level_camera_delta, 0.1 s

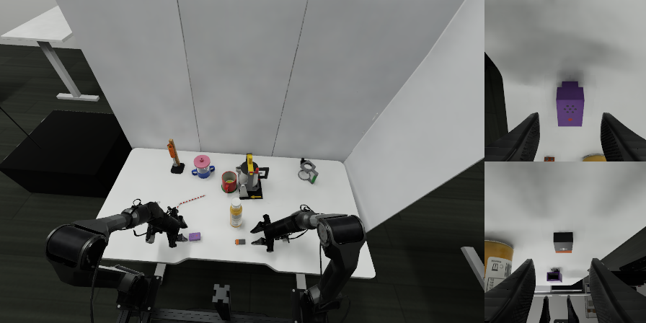R 81 887 324, -70 71 -2, 3 0 -100, 41. L -206 866 330, 38 92 5, -13 0 99, 47. Camera 938, 3 77 63, 100 -3 0

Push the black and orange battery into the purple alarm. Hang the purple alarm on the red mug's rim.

R498501500500500501499 L500500500500500500499
